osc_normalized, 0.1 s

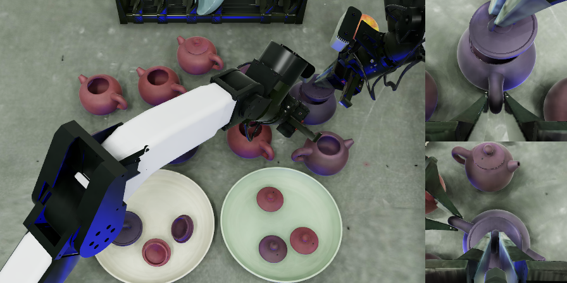R 503 -198 89, 23 56 -80, 92 -40 -2, 7. L 464 -144 43, 44 -44 -78, -71 -70 -1, 14. Camera -15 -3 724, 52 0 -85, 1 -100 1

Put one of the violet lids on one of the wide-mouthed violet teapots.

[0.001, 0.003, -0.018, 0.000, 0.000, 0.000, 1.00, 0.000, 0.000, 0.000, 0.000, 0.000, 0.000, 1.00]
